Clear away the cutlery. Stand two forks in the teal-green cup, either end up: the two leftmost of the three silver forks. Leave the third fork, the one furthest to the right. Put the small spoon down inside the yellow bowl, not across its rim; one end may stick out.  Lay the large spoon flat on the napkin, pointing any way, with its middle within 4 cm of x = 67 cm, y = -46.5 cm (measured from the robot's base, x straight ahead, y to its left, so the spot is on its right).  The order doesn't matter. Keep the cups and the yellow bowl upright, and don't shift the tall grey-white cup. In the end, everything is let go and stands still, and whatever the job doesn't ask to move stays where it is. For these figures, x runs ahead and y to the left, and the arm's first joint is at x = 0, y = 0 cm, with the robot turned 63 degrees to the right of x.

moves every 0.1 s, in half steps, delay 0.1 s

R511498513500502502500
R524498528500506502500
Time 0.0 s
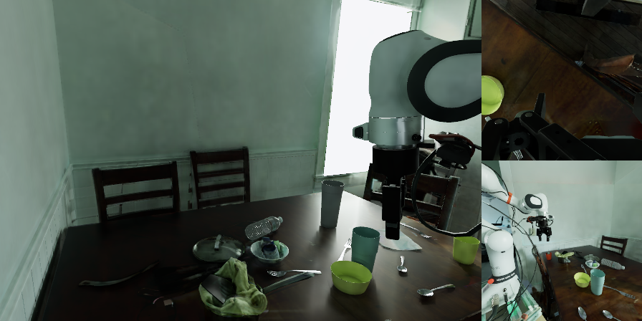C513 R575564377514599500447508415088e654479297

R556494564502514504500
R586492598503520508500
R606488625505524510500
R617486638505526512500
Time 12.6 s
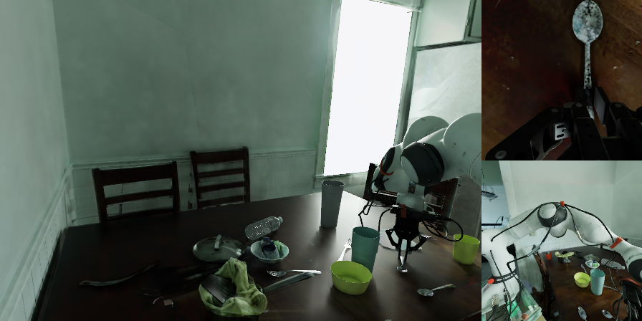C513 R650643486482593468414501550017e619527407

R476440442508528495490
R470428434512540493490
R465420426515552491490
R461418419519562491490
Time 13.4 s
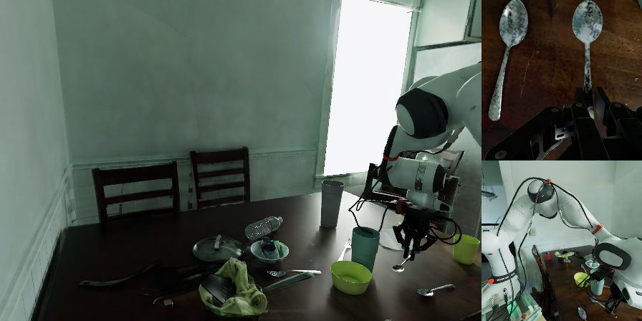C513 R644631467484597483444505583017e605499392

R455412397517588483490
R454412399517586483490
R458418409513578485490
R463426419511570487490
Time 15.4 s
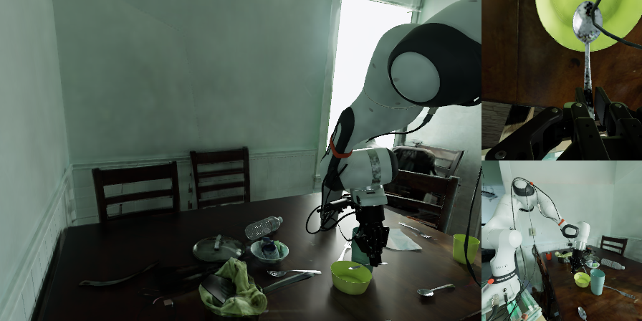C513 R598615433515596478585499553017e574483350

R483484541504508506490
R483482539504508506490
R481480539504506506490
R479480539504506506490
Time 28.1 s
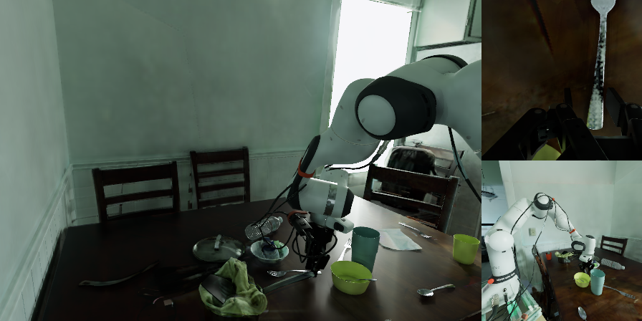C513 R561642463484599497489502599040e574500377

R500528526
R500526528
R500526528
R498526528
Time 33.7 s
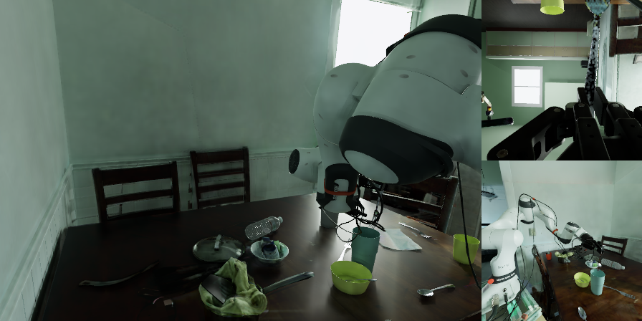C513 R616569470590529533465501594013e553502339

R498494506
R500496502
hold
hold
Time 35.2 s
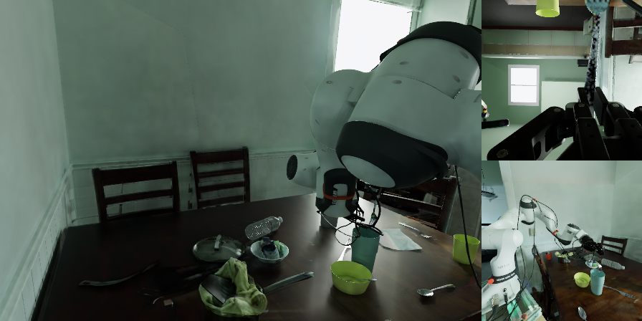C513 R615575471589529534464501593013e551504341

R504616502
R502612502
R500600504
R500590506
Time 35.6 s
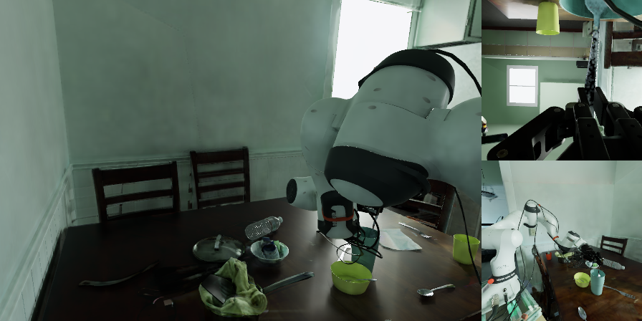C513 R616590471589528535463502593013e548512346

R500576506504504502490
R500564504504504504490
R500550504502504504490
R500540502502504504490
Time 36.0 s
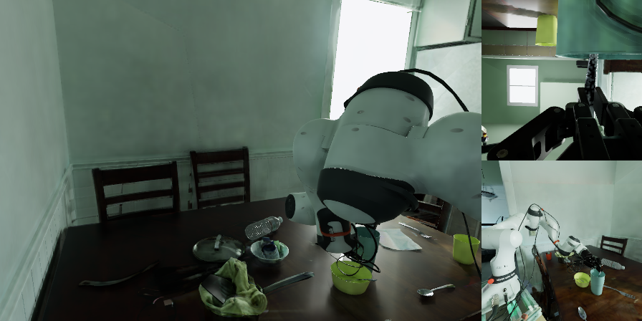C513 R616600471590527535463502593013e546518348

R500530502502504504490
R500524500502504506490
R500522498502504506490
R500520498502504506490
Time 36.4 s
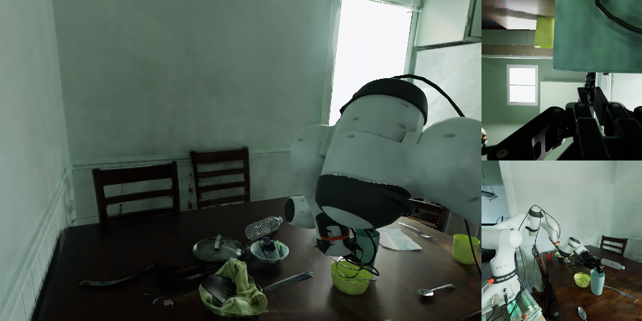C513 R616601472590526535463501593013e546520349

R500520496500504506527
R500520496500504506527
R502518498500502504527
R502512500500502502518
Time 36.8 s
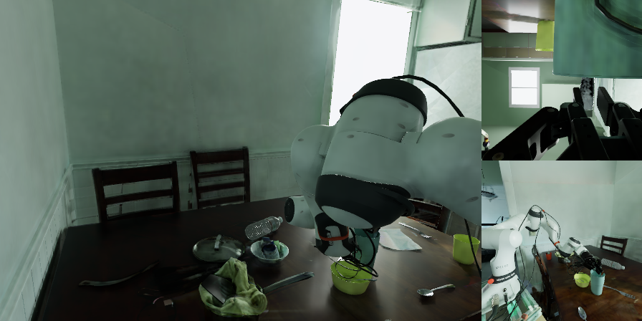C513 R616603471590528534464500593027e546520350

R500506500500500500509
hold
hold
hold
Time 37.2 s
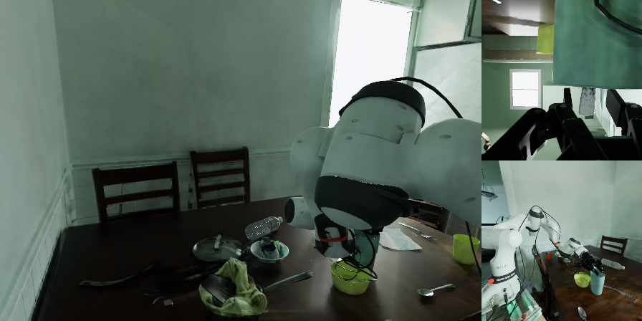C513 R616604472590528534465500594041e546521350

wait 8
R494488494
R491476489
R494464468
R501452446
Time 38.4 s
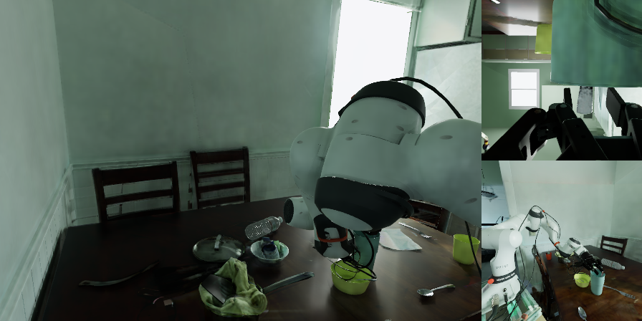C513 R614603472589528535464500593041e546520349

R532472408495504508500
R560498378491504515500
R591538370484502535508
R610566373479502553508
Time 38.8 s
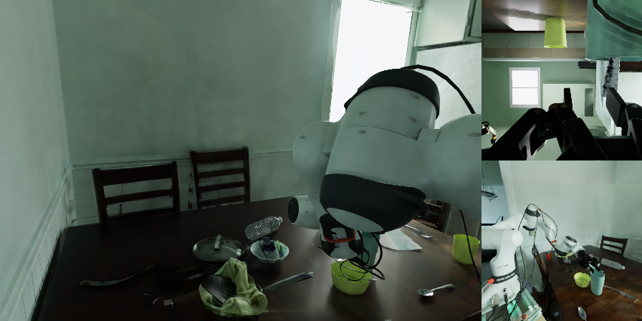C513 R618600462589529535464500593042e546516343

R623586400474502564506
R623598422471502570500
R610600449470502566500
R596592468472502562500
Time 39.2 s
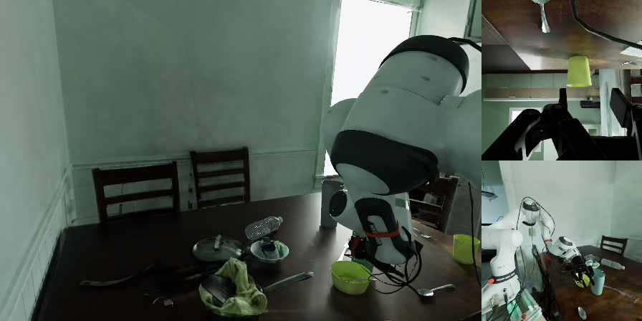C513 R636611450579553531464499593049e553505347

R575580483476500557500
R559574490479500551500
R545564493483498545500
R534556498485496539500
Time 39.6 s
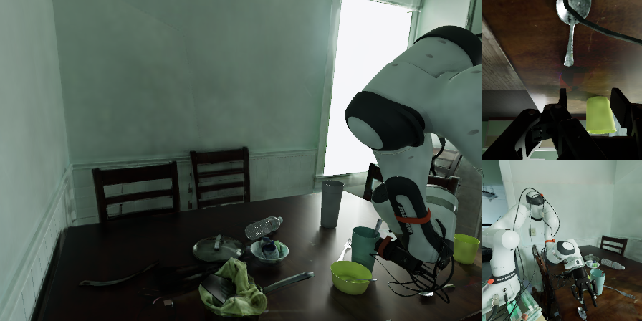C513 R652624447563574523466500594049e568497367

R532552502490496531500
R534552504490496523500
R530548504493496516500
R524544506495494508500
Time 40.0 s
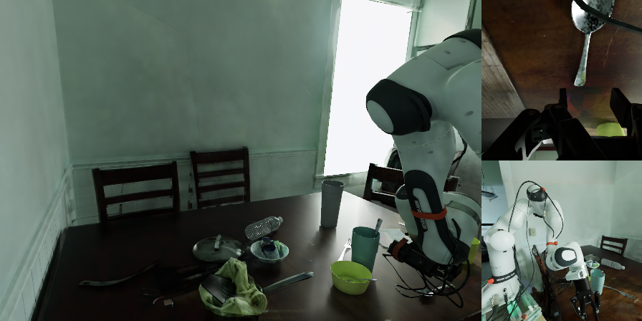C513 R659632446552583519466500594049e582495379

R514532505498494504500
R506526502498494502500
R502520502496494500500
R502514502
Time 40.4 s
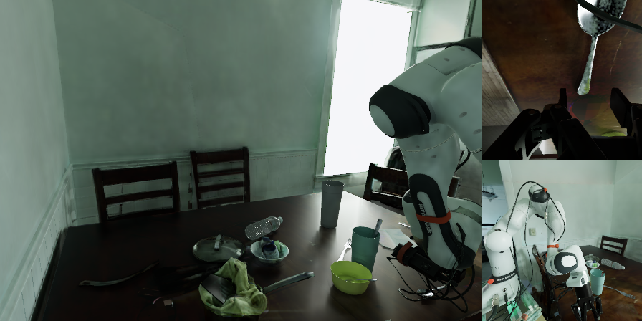C513 R661636446550584519466499594049e586497383

R502508502
R504506500
R504506500
R504506500
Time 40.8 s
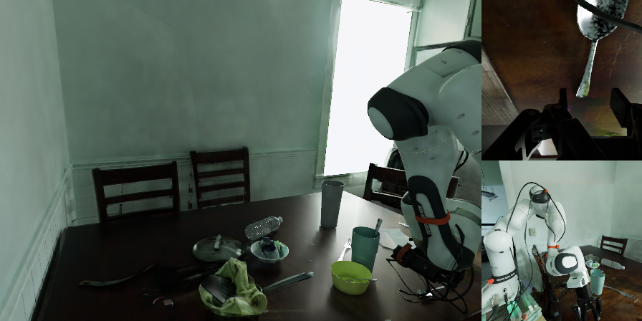C513 R661637447550584519465500594049e585498384

R504504500
hold
hold
hold
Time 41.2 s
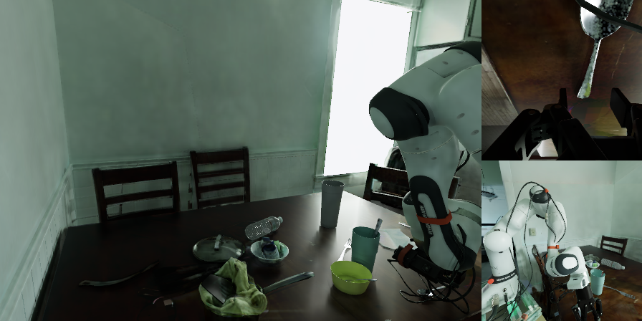C513 R662638447550585519464500593049e586498384

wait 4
R498504500
R498510500
R498512500
R500516500
R500520502
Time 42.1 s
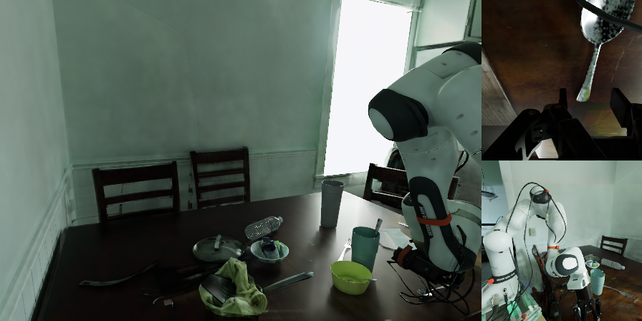C513 R661639447549585519463501593049e586499385

R502518502
R502516504
R504514504
R502512504
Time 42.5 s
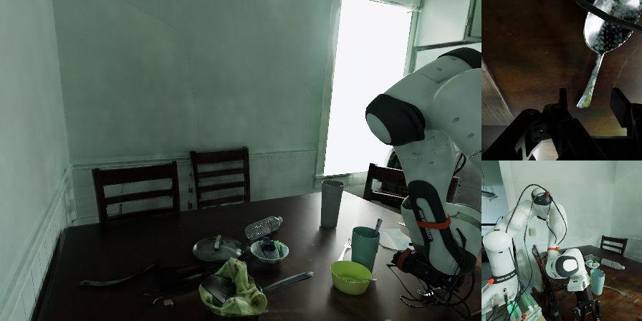C513 R661641446549585519462502592049e585501386

R502510504504504500500
R502510504504506500500
R502510504504506500500
R502510504504506500500
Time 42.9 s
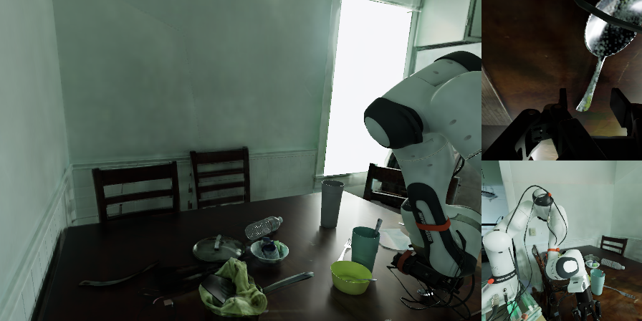C513 R661642447549585519461502592049e585502387

R502512506504506500500
R504512506504506502500
R504512506504506502500
R504512506504506500500
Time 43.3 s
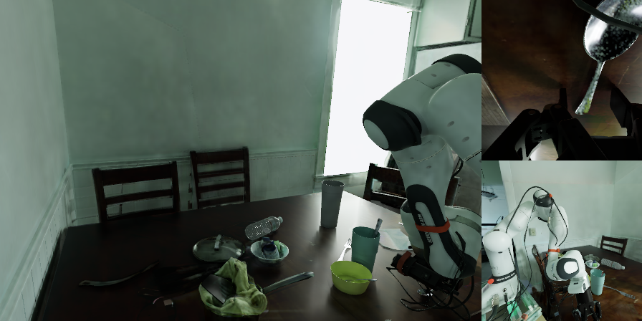C513 R661643447549585519461502592049e585503388

R502514504504506500500
R502516504504506500500
R502518504504506500500
R500500500500500500500
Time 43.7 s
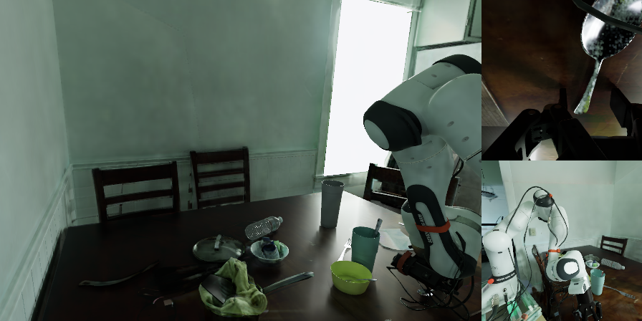C513 R661643448549585520461501592049e585504388

hold
hold
hold
R500500500500500500460
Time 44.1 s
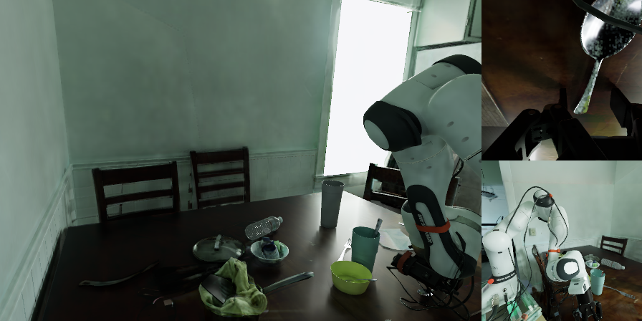C513 R661643448549585520461501592049e585504388

R500500500500500500460
R500500496500502500460
R505502490498502500464
R505504488498504500473
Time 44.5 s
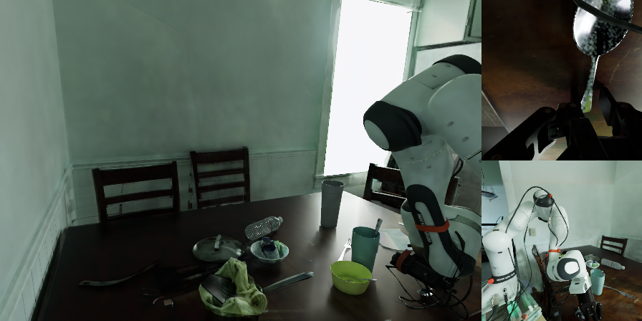C513 R661643449548585521460500592025e585504388

R503504488498504500477
R503504488498504500477
R503504488498504500477
R503504488
R501504490
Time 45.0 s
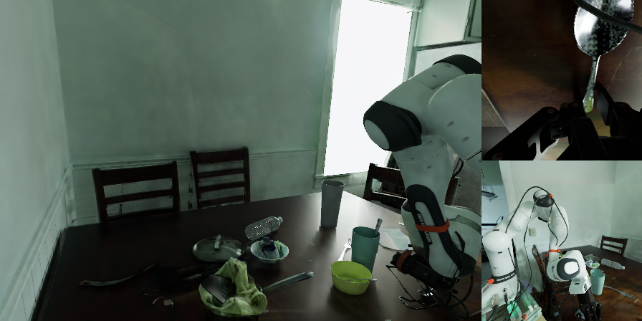C513 R661643449549585521460500592023e586504388

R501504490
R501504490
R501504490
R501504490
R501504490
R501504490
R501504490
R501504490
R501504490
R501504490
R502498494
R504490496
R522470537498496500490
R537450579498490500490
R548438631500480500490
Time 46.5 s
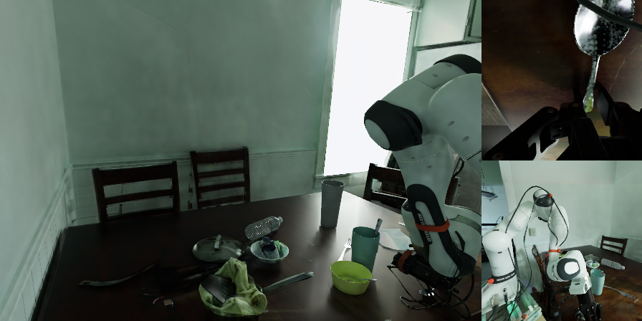C513 R663642450549585520460502592023e588503389

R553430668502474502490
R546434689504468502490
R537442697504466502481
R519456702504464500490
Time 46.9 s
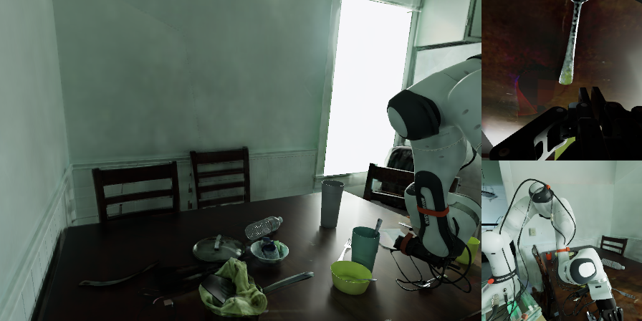C513 R670636471545585526449501586006e602500393

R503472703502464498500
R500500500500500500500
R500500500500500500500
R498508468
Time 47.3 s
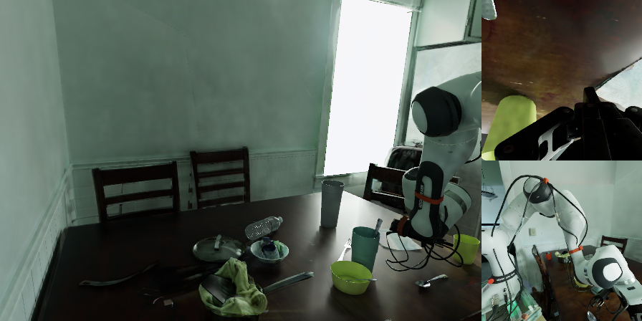C513 R672632491541586532439500579000e616501396

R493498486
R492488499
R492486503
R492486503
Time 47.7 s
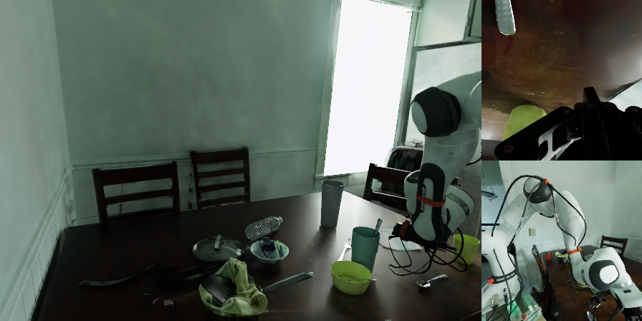C513 R673634487541586530440501580000e615501396

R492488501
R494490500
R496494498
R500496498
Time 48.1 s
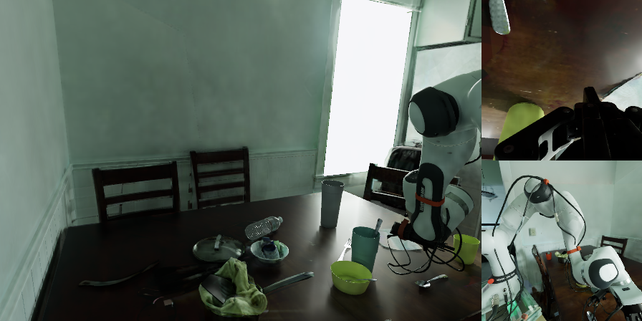C513 R672633488541586531440500580000e614501395

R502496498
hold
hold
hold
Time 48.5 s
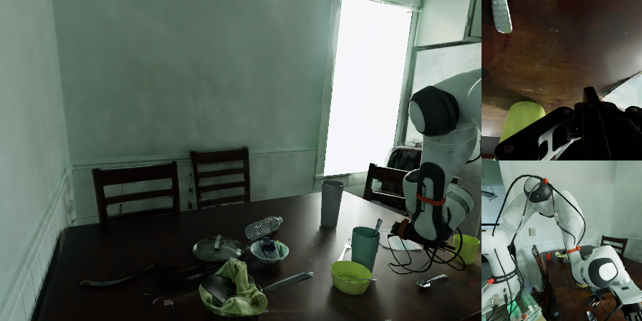C513 R672632488541586531440500580000e614501395

hold
hold
R500494498500500500540
R500488496500500500540
R494478462498504504538
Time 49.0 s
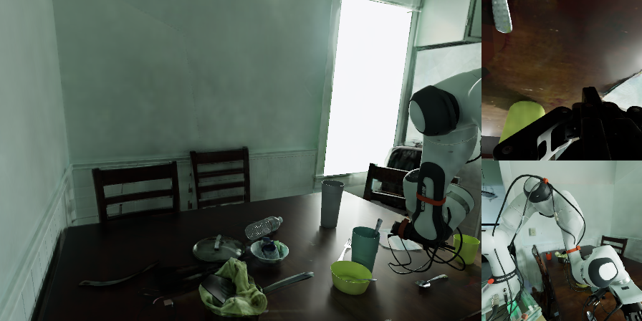C513 R672632488541586531440500580007e614500395

R489470427496508506529
R477480390491516513520
R464494367489524519511
R460516371486526523510
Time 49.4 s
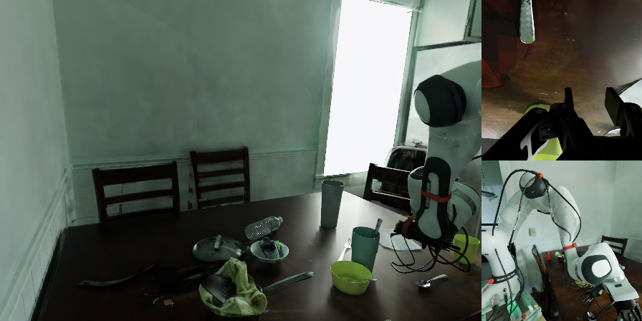C513 R671630479539588528444499583040e614495391

R460534381486528523507
R469538416489522519505
R482536445493516514500
R492526471495512508500
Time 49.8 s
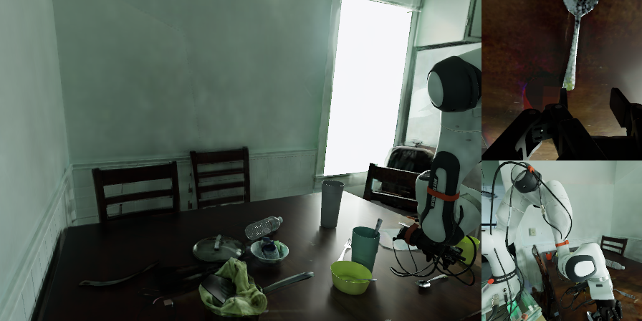C513 R666634463533592520452498588048e616489386

R497518488498508504500
R498512498500506502500
R500510502
R500508504
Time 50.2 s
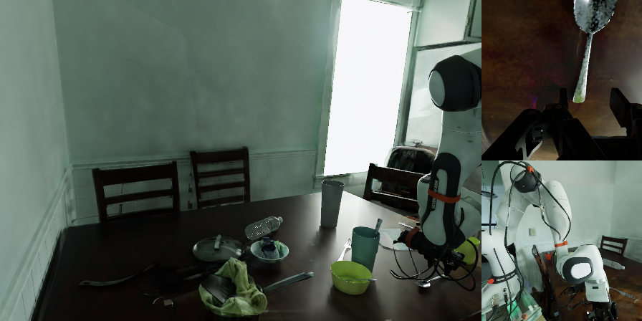C513 R665636460532593518455499589048e617489386

R500508504
R500508504
R500508504
R500508504
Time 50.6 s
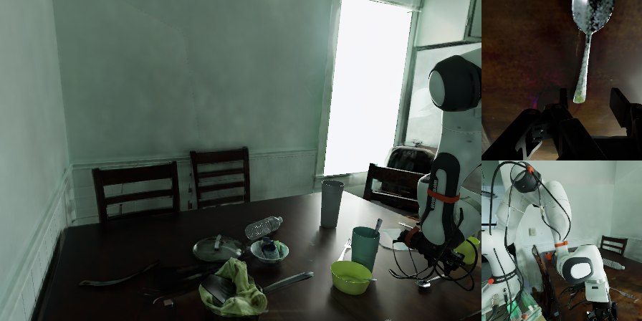C513 R665636460531593518456498590048e617489386

R502506502
R502504504
R504502504
R504500506
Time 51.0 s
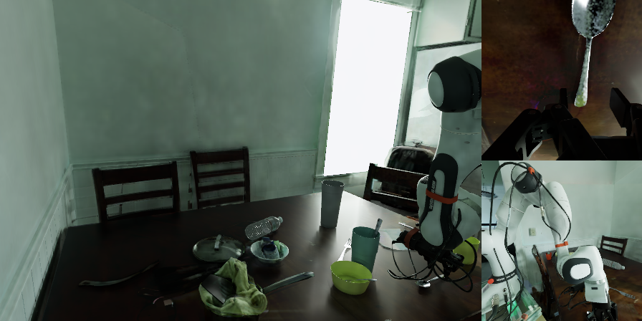C513 R664637459531593517457498590048e617490387

R502500506
R502500506
hold
hold
